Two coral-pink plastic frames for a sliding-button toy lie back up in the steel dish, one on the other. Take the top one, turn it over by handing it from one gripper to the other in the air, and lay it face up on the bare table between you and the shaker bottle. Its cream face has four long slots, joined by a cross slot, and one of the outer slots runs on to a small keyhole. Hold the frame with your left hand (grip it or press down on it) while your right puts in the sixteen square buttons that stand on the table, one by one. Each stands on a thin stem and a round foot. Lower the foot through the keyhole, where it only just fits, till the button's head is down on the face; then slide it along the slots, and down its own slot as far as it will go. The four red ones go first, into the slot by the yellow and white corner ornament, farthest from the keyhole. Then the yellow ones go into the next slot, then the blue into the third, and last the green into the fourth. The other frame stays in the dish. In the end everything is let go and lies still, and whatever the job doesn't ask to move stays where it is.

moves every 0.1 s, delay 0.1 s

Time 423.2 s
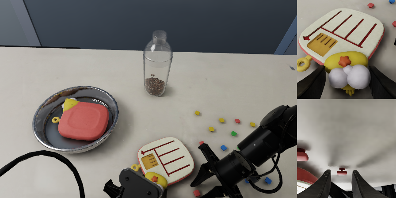C547 R536625291440576477534498406026 L510625295544555572585500448056

R501501502
R501501502
R500493502502500497500
R500486502502500495500
R500486502505500489500
R499489500506499484500
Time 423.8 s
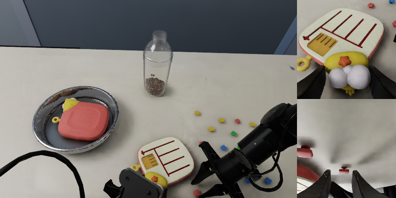C547 R536624292444580480533499406026 L510625295544555572585500448056

R499493499508499480500
R500495500508500479500
R500495500509500479500
R500495501509501479500
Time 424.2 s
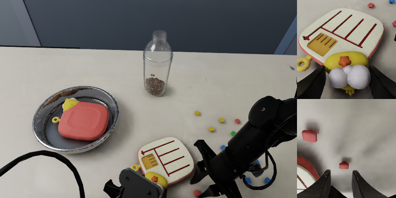C547 R535623291464592486534499406026 L510625295544555572585500448056

R500495501509501479500
R501495501509501478500
R502495501509500478500
R502494501509500479500
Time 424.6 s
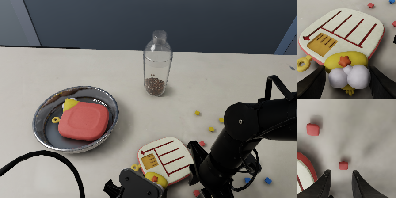C547 R534622291487599495534500406026 L510625295544555572585500448056

R503498500505500486500
R505503497501501491500
R505505496499500495500
R504503497499500497500
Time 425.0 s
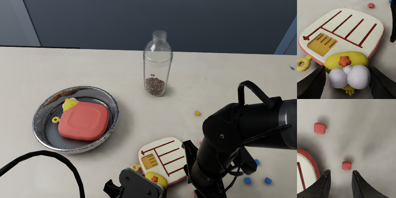C547 R534623292498600501533501406026 L510625295544555572585500448056

R503501497
R502500498
R502500498
R503500497
R502500497
R502500497
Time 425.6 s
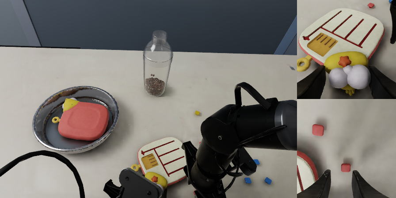C547 R534623292499600501533501406026 L510625295544555572585500448056

R502500498
R502500498
R502500498
R502499498
R501500498
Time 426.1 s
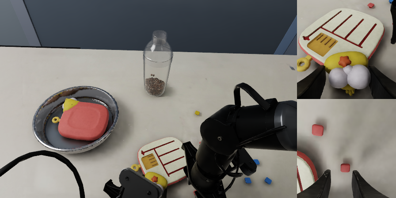C547 R535623292500600500533501406026 L510625295544555572585500448056

R501500499
hold
hold
R502505499
R504510499
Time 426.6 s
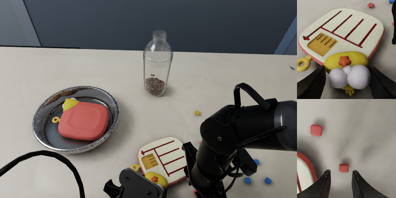C547 R535623291500600500533500406026 L510625295544555572585500448056

R503509500
R500506502
R498502503
R498502503
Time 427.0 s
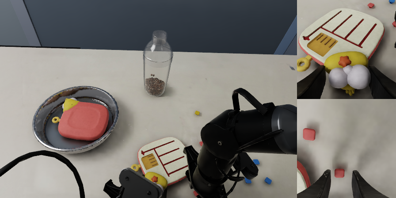C547 R536625290501600499533499406026 L510625295544555572585500448056

R499501502501500501473
R500501501500500501473
R500500501500500500487
R500500501500500500488
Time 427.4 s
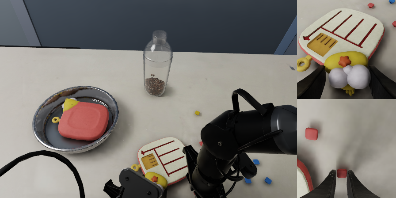C547 R536626291500600500534500406013 L510625295544555572585500448056

R500500500500501500488
R500500500500501500488
R499486501
R498473502
R487469510502499502490
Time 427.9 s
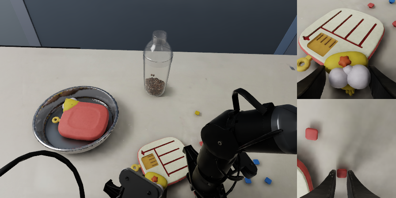C547 R536625291500600500534500406013 L510625295544555572585500448056

R476470518503498505490
R469474523505497506490
R477482516503497504490
R476490516503497504490
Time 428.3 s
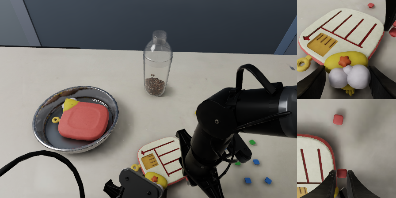C547 R528615298494600505534506406013 L510625295544555572585500448056

R472496517502496504490
R465498522504496506490
R469497519504496506490
R467497520504497506490
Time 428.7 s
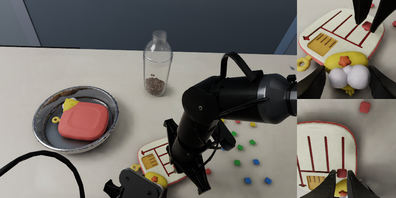C547 R521616304491599506537509407013 L510625295544555572585500448056

R467497521504497506490
R467497521504496507490
R470497518504496506490
R476497513503497505490
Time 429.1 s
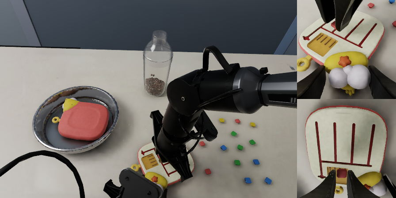C547 R513616309486599509538514408013 L510625295544555572585500448056

R480498510503498503490
R482499508502498503490
R483499507502498502490
R485498506
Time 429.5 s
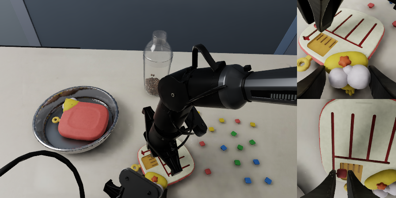C547 R509617313484598510539516409013 L510625295544555572585500448056

R485498506
R486498505
R487498505
R488497503
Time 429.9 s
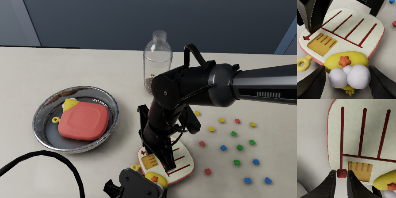C547 R505618315483598511539517410013 L510625295544555572585500448056

R491496502
R493496500
R494496499
R494496499
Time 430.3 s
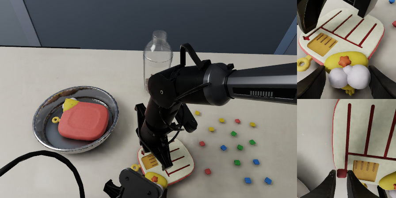C547 R504618316483598511539517410013 L510625295544555572585500448056

R495496499
R495496499
R496497499
R497497500
R498498500
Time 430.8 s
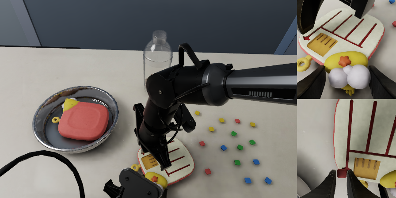C547 R503618316482598512540518410013 L510625295544555572585500448056

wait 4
R500502499
R499505499500501501490
R499506499
R500506499
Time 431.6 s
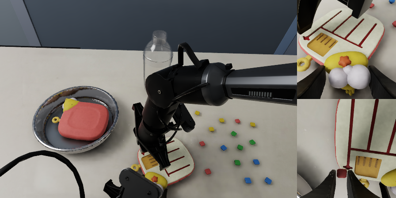C547 R503617316482598512540518410013 L510625295544555572585500448056

R501505499
R501505499
R501505499
R501504500
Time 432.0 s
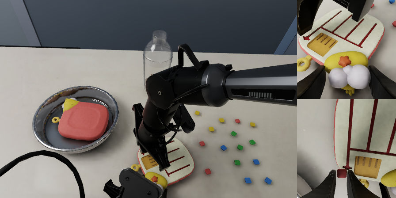C547 R503618316481598512539519410013 L510625295544555572585500448056

R500503500
hold
hold
hold
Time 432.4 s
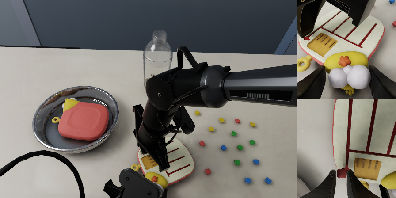C547 R503619316481598512539518410013 L510625295544555572585500448056

hold
R498501498
R496503496
R497504497
R499504498
R500504499
R501503499
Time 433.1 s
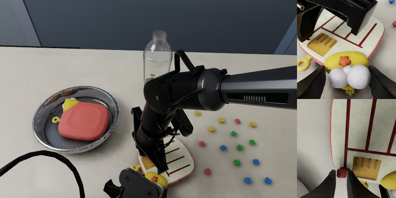C547 R502620315482598512539518410013 L510625295544555572585500448056

R502502498
R504502496
R506502495
R507502494
